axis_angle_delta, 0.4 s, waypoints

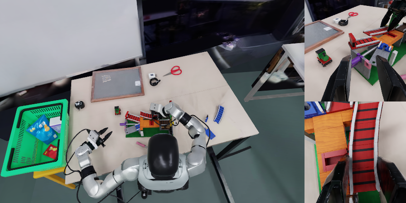R 333 45 97, 10 63 -77, 98 -19 -3, 35. L 210 291 175, 74 -65 -17, -66 -75 0, 30. Camera -153 31 1095, 51 2 -86, -1 -100 -2

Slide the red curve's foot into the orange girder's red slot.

right position: 0.9 -0.1 0.4; rotation: 0.01 -0.88 -0.48 2.7; gripper: 0.0
left position: 0.0 0.0 0.0
